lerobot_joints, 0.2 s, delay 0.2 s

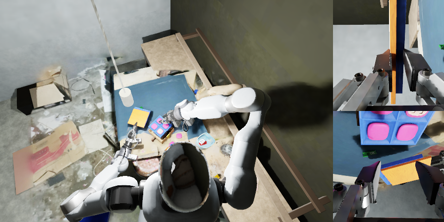R joints 56 75 -114 101 -57 7 1, 492 75 223, 24 55 -80, -83 54 12, 45. L joints 69 -38 8 -92 47 8 -38, 499 251 152, 95 -31 5, 5 -2 -100, 16. Camera -86 40 1342, 50 0 -87, -3 -100 -2
{"right_j1.pos": 56.2, "right_j2.pos": 75.0, "right_j3.pos": -114.4, "right_j4.pos": 100.8, "right_j5.pos": -57.2, "right_j6.pos": 7.3, "right_j7.pos": 1.1, "right_grip.pos": 46, "left_j1.pos": 68.8, "left_j2.pos": -37.8, "left_j3.pos": 8.3, "left_j4.pos": -92.3, "left_j5.pos": 46.5, "left_j6.pos": 8.3, "left_j7.pos": -38.3, "left_grip.pos": 17}

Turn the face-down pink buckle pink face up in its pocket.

{"right_j1.pos": 45.8, "right_j2.pos": 73.3, "right_j3.pos": -115.3, "right_j4.pos": 113.1, "right_j5.pos": -68.4, "right_j6.pos": -15.6, "right_j7.pos": -24.5, "right_grip.pos": 44, "left_j1.pos": 68.8, "left_j2.pos": -37.8, "left_j3.pos": 8.3, "left_j4.pos": -92.3, "left_j5.pos": 46.5, "left_j6.pos": 8.3, "left_j7.pos": -38.3, "left_grip.pos": 0}
